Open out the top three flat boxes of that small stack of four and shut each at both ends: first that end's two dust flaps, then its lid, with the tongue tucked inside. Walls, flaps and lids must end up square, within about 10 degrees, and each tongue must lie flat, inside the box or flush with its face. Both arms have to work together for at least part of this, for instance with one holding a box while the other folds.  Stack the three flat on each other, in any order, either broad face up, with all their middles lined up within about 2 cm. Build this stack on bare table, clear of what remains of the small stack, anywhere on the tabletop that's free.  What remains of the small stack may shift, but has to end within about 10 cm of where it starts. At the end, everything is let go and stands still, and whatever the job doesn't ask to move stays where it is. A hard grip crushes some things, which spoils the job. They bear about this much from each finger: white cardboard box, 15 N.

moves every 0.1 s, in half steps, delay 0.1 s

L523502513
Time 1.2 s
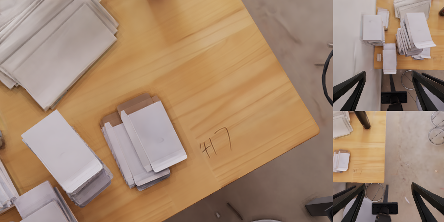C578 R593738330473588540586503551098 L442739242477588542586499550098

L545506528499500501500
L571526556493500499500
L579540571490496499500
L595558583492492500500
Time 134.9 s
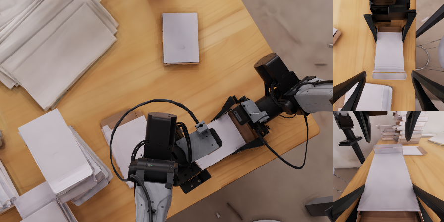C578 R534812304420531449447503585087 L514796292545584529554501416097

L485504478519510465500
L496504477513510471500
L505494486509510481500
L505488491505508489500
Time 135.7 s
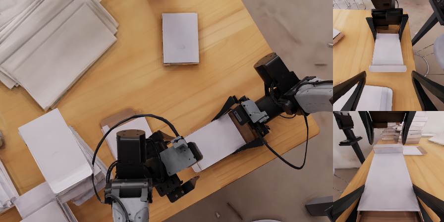C578 R534812304420531449447503585087 L512798289560572534550498414097

L497488500
L499492499
hold
hold
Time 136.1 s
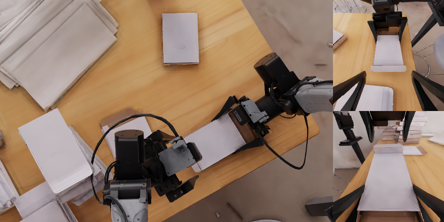C578 R534812304420531449447503585087 L511797290561571535550500413097

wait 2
L514524497494500497500
L530544495491500495500
L530548498491500495500
L528552496487500493500
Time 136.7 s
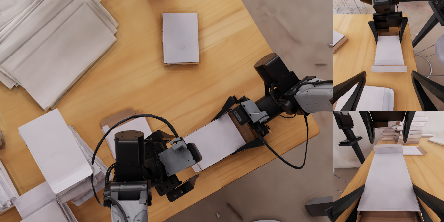C578 R534812304420531449447503585087 L513798290561570537550502413097

L511534500493498496500
L497512506499498499500
L496508504
L500508503
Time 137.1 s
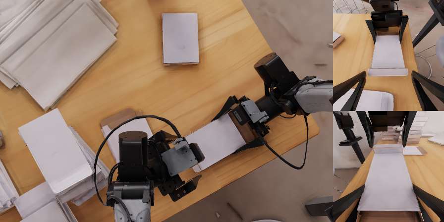C578 R534812304420531449447503585087 L513800290562570536550501413097

L502508504500498500495
L500508503500498500495
L500508503497498500495
L500508503497498500495
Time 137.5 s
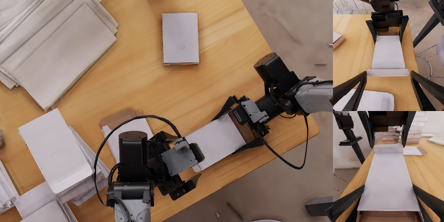C578 R534811304420531449447503585087 L513800290562569537550501413093

L500506503497498500495
L500506503497500500495
L500506503
L500506503
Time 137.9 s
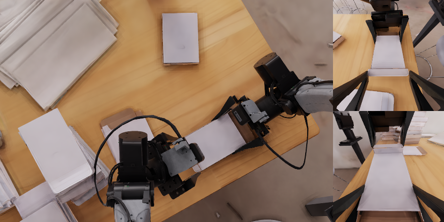C578 R534811304420531449447503585087 L513800290562569537550501413085

L500506503
L500504503
hold
L500498506500500500495
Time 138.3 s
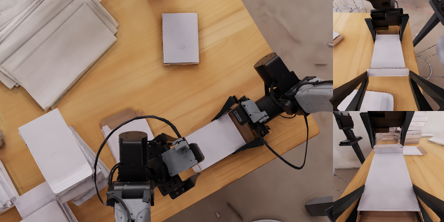C578 R534811304420531449447503585087 L513801290562570536550500413085

L500498506501500501495
L500498503501500501495
L500498503500500500495
L500498503500500500495
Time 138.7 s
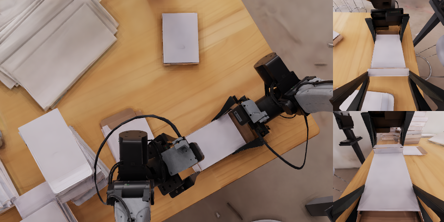C578 R534811304420531449447503585087 L513801290562570536550500413082

hold
L500498503503500500507
hold
hold
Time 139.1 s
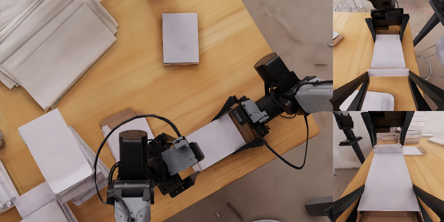C578 R534811304420531449447503585087 L513801291562570536550500413082

hold
R500500500500500500514
R500500500500500500512
R500500500500500500507
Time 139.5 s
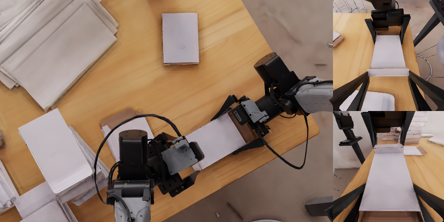C578 R534811304420531449447503585094 L513801291562570536550501413082

L500502497
L500502497
L501502496
R498504493 L507486504495498509500
R498506484497500497500 L516472512491498519500
R498510484498500496500 L519466518487498529500
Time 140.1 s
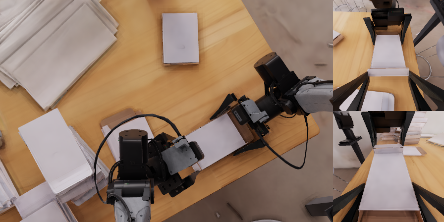C578 R533811305419531450447500585098 L514800291560573533551498414082

R504516484495502490500 L521470522486498533500
R504518481495502490500 L512484517487496532500
R502518483497502492500 L506492514490496526500
R502512486497500494500 L496496504496498516500
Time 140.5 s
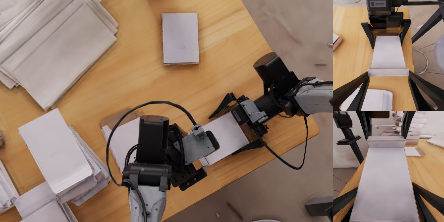C578 R533811304419531450448500585098 L517794293550582528550499413082

R503504491494500497500 L489492500500500506500
R504504493496500499495 L491496497
R504504493496500499495 L496496496
R504504493494500497495 L496496496
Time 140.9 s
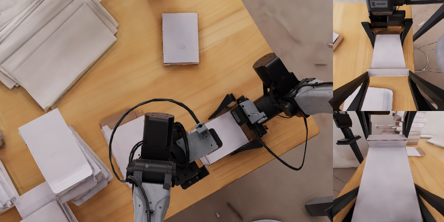C578 R533811304419531450448500585095 L517794293547584527551500414082

R504504493 L496496496
R503504491 L496496496
R504504493 L496496496
R504504493 L497496497
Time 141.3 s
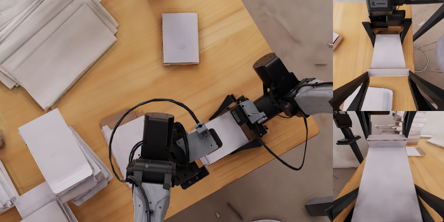C578 R533811304419531450448501585091 L517794293547584527551499414082

R504504493 L499494499
R504506493497500497495 L500494500
R503504494499500499495 L500494500
R500504497500500500495 L501494501
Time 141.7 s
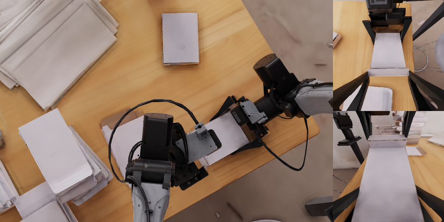C578 R533812304419531450448502585088 L517795293547584526550499413082

R499502499500500500495 L501494501
R499502499500500500495 L501494501
R499502499500500500495 L501494501
R500502500500500500508 L501494501
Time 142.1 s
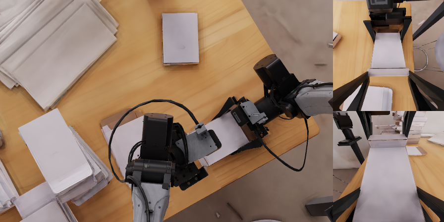C578 R533812303419531450448503585086 L517795293547584526550499413082

L501494501
L501494501
L501494501
L501494501
L501494501
L501494501
L501494501
L501494501
L501494501
L500496503
L500496503
L500496503
L500496503
L500496503
L500496503
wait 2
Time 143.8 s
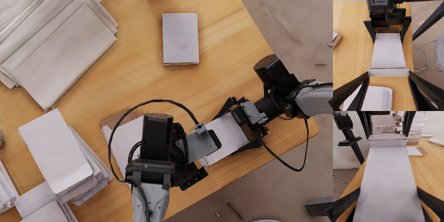C578 R533811303419531450448503585086 L517794292547584526550499413082

hold
L497494500508498488500
L493490499516498477500
L490498493525498455500
R501506496 L487506488529498442500
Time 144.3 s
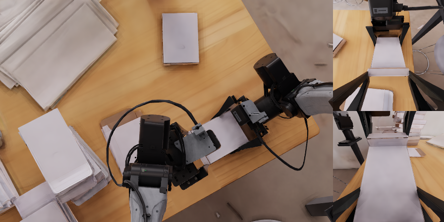C578 R533811304419530450448501585086 L518792293554578532550501414082

R503508494 L488524483527498433500
R504508493 L487538479523498428500
R504508493497500494500 L486536476520500431500
R504508493497502494500 L485538478515500434500
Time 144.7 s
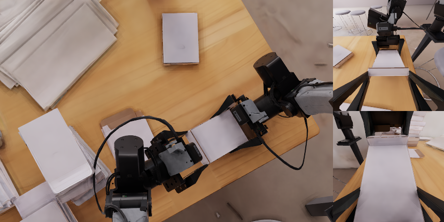C578 R533810305418530450448499585086 L517793294579538548550505414082

R504508493497500494500 L488538478505500447500
R504508490497500494500 L489540479494500456500
R504508490497500494500 L492532485488500472500
R504506493 L495522490487498485500
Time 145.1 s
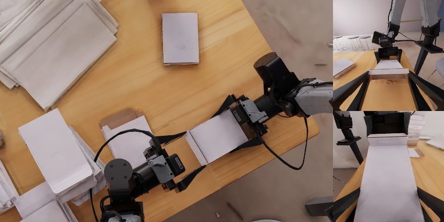C578 R533811304419530450448500585086 L517793294586512550550506413082

R501504496 L497520492487496493500
R500504497 L496522493489496498500
R500504497 L496524493490496499500
R501504499 L496522493491496497500
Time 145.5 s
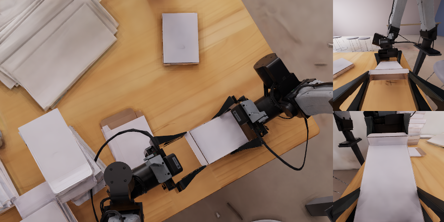C578 R533811304419530449448503585086 L517792293586510549549503413081

L496522493491496497500
L496524493491496497500
L496524493490496499500
L494522495490496499500
L496522496492496500500
L496520496493496499500
